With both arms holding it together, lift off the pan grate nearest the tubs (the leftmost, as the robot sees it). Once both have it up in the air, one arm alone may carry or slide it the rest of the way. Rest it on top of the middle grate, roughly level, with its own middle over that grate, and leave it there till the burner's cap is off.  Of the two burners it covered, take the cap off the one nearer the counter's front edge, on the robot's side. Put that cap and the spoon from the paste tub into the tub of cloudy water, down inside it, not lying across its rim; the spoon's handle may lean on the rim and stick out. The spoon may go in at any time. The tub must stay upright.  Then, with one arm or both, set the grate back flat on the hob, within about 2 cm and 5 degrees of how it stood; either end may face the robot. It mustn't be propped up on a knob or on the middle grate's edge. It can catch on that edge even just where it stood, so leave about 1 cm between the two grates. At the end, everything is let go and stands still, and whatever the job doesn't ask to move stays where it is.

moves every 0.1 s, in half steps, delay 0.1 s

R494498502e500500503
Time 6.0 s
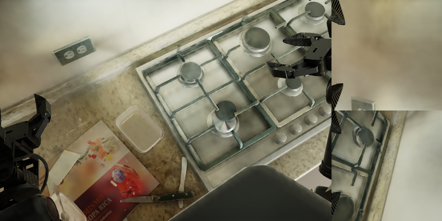C568 R578658363438559552564499576095e599649255 L404655328466525591593497536095e464654195

R476494507500494500500e500500510
R449486511503486500500e499498523
R425478516506480501500e497498534
R402472517506474498500e497496544
R384468516508468497500e498492556
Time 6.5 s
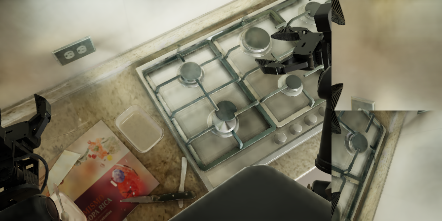C568 R566655365433558547556498583095e598649260 L404655328466525591593497536095e464654195

R371464508507464495500e498488563
R364466498507462493500e496484567
R361466490509460491500e496480571
R363474479508458487500e496474574
R373482469509458481500e497470576
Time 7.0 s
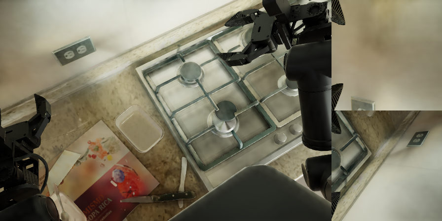C568 R533648364424560527526490596095e597645275 L404655328466525591593497536095e464654195

R384492460509456479500e497464576
R400504455509458474500e500460573
R419518452508462470500e501456570
R441528454507464468500e503452567
R463540458507468465500e507450561
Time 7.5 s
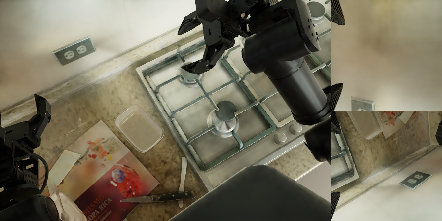C568 R507649352433574505488483598095e597636293 L404655328466525591593497536095e464654195

R486550463508472463500e509448555
R508558470507476461500e512448548
R528560480505480462500e513448542
R544560489505484462500e515450536
R555558495505488462500e516452530
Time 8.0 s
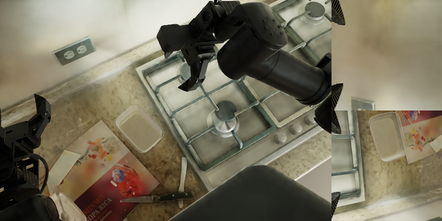C568 R507663343460592496461487591095e600624305 L404655328466525591593497536095e464654195

R563554499505490465500e516456526
R568546506503494469500e519458521
R567540509503496473500e519464516
R563532509503498476500e515470511
R555526508503500480500e511476509
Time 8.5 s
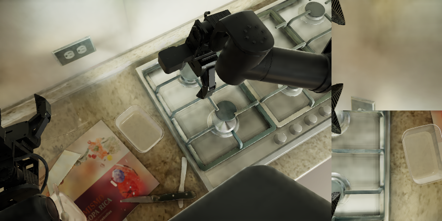C568 R522676343487599496452497588095e603615310 L404655328466525591593497536095e464654195

R542516507502500486500e509482506
R525508507501500492500e505488504
R511502505e501494502
R504500502
hold
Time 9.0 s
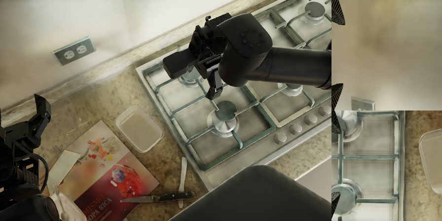C568 R529679344495600497452500588095e605611311 L404655328466525591593497536095e464654195

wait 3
L516500508500504500500e498500501
L558500530498518501500e496500508
L618498556495536503500e490498517
L673502572492550506500e485496523
L719506568491562509500e481494528
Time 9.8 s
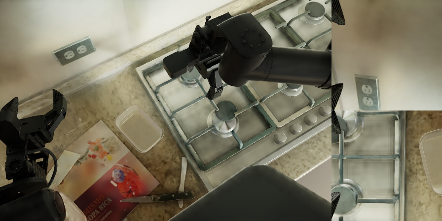C568 R529679344495600497452500588095e605611311 L421656335482527595598499519095e463653197

L751516548488570511500e479494529
L767534518484576512500e477492531
L769546482480578514500e476490532
L752562445477576516500e476490529
L724572415474572516500e478490528
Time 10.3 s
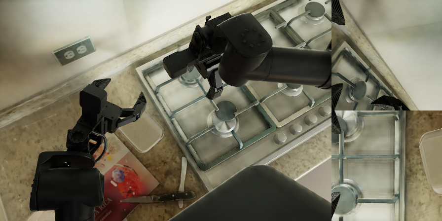C568 R529679344495600497452500588095e605611311 L485664339539541582589506455095e458652204

L686576396474566516500e477490523
L644576389477556516500e478490518
L604568395480546517500e482492513
L569554414485534513500e488494511
L538530449490520507500e493496507
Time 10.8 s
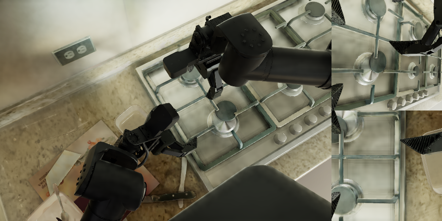C568 R529679344495600497452500588095e605611311 L525682314566562544554501416095e453649209

L512514479495508503500e495498503
L500504497
hold
hold
hold
R504512499500500500460 L501508502500500500460
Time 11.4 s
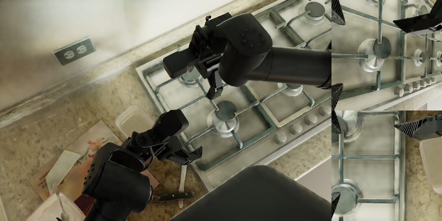C568 R529679344495600497452500588095e605612311 L528685309567564538549500413095e453649210

R510522498500500500460 L506516501500500500460
R514530495498498501460 L510518500500500500460
R512528496498498501462 L512516499500500500466
R512528496500500500478e509496499 L510516500500500500481
R509526496500500500489e507494500 L510516500500502500490
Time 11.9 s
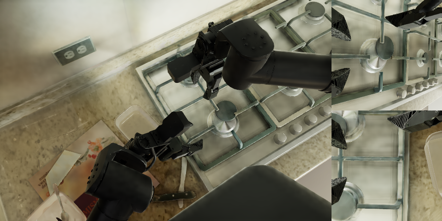C568 R532686343495600497451500587044e607612310 L529689309566565538549500413043e453649210

R510520498 L510514500e495496506
R506512498 L508508501e490496507
R505516497 L503506500
R503518498 L503508500
R502518496 L504510499
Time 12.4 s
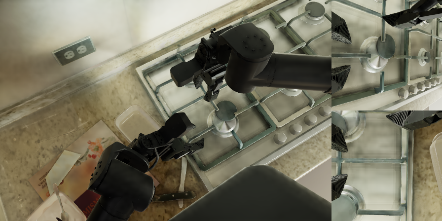C568 R533689343495600497451500587041e608612309 L530691310566565537549500413041e453649210

R500516497 L504510499
R499514496 L504508499
R499514496 L504508499
R497514495 L506506498e490496502
R498512497 L506506498e488496504
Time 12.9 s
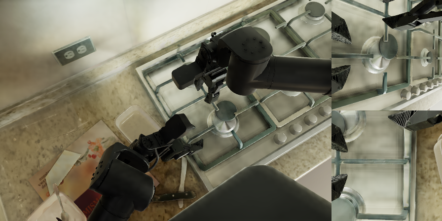C568 R534692343495600498452500587041e609613308 L531694310566565537549500413041e453649210

R498512497 L500506500
R499512496 L502506499
R498512494 L503506500
R498512494 L503506500
R498512494 L504506499
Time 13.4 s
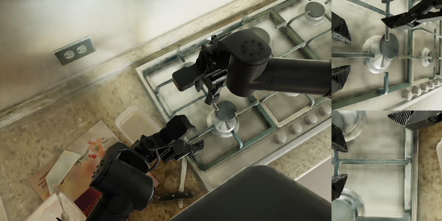C568 R535695343495600498452500588041e609614308 L531695310566565537549500413041e452649211

R499512496 L506504498
R498512497 L506504498
R498512497 L504504499e491496504
R497510495 L504504499e489494505
R497506495
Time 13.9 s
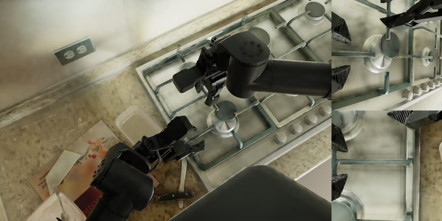C568 R535697343495600498452500588041e609614307 L531697310567565537549500413041e451648211

R497502495
R497502495
R497502495
R496500498
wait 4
R500500500500498500460 L500500500500500500460
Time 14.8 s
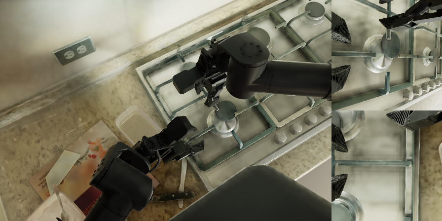C568 R535698343495600497451500587041e609615307 L531697310567565537549500413041e451648211

R500500500500498500460 L500500500500500500460
R500500500500500500468 L500500500500500500470
R501500502500500500487 L500500500500500500490
R501500502500500500491 L502500499499500498491
R501500502500500500491 L502500499499500498491
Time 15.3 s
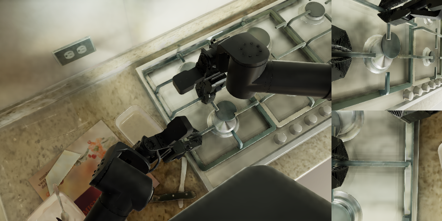C568 R535698342495600497451500587010e609615307 L531697310567565537549500413010e451648211

R501500502500500500491 L500500500500500500491
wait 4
R496492498 L496492498
R492484496 L491484494
R494448495 L493448493
R496414498 L497416495
